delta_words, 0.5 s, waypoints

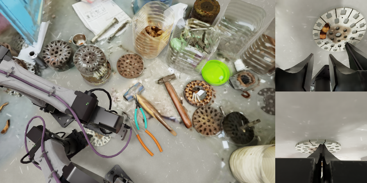R -201 783 70, 18 97 17, -59 -3 81, 0. L -165 749 131, 8 100 -4, -39 -1 -92, 30. Camera 799, 0 94 33, 100 0 0

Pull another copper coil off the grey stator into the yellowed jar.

R right 4 down 9 near 8 tipnear 3 L right 15 down 15 near 11 tipaway 1 cw 2 tipleft 1
